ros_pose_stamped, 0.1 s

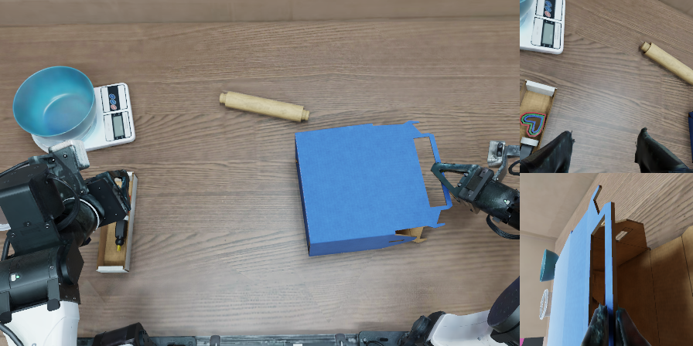R 313 -307 138, 66 68 -33, 4 -47 -88, 6. L 269 261 240, 73 -15 -67, 15 -92 37, 36. Camera 26 22 900, 36 0 -93, -2 -100 -1
right_pose: {position: {x: 0.3134, y: -0.3068, z: 0.1379}, orientation: {x: -0.799, y: 0.163, z: -0.311, w: 0.488}}
right_gripper: {position: 0.0060}
left_pose: {position: {x: 0.2693, y: 0.2613, z: 0.2400}, orientation: {x: 0.902, y: 0.145, z: 0.380, w: 0.145}}
left_gripper: {position: 0.0360}

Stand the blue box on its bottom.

right_pose: {position: {x: 0.3147, y: -0.2840, z: 0.1832}, orientation: {x: -0.832, y: 0.129, z: -0.331, w: 0.427}}
right_gripper: {position: 0.0000}
left_pose: {position: {x: 0.2693, y: 0.2614, z: 0.2399}, orientation: {x: 0.902, y: 0.145, z: 0.380, w: 0.145}}
left_gripper: {position: 0.0364}
